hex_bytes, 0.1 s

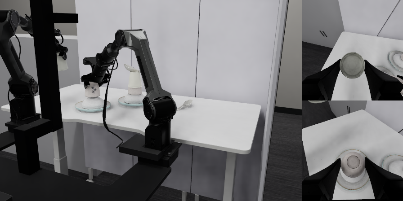R -287 305 1369, -42 65 63, 83 0 55, 64. L -470 180 1466, 13 64 75, 98 3 -20, 58. Camera 426, 0 27 96, 100 -1 0

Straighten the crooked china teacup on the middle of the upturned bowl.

8008008008008008008A480080080080080080070A
